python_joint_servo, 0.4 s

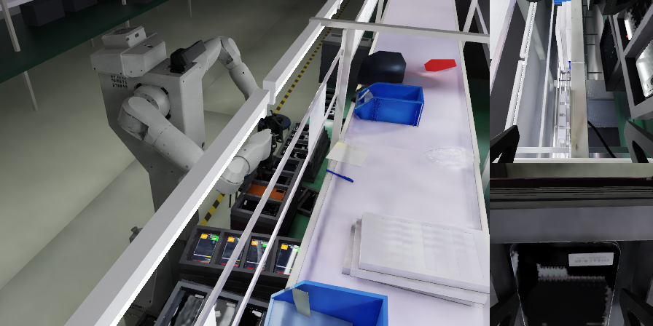R joints -63 -8 95 91 28 4 83, 402 204 356, 1 -2 -100, -2 100 -2, 84. L joints 43 93 -94 -101 -41 -23 -58, 407 431 470, 65 -76 0, 0 -1 -100, 89. Camera 921 -1433 1603, -30 77 -56, 93 36 0
right.servo_j([-1.107, -0.135, 1.665, 1.584, 0.488, 0.067, 1.450])
right.gripper.move(0.084)
left.servo_j([0.754, 1.629, -1.647, -1.757, -0.707, -0.405, -1.007])
left.gripper.move(0.089)

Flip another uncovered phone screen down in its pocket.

right.servo_j([-1.084, -0.141, 1.655, 1.578, 0.510, 0.079, 1.437])
left.gripper.move(0.090)
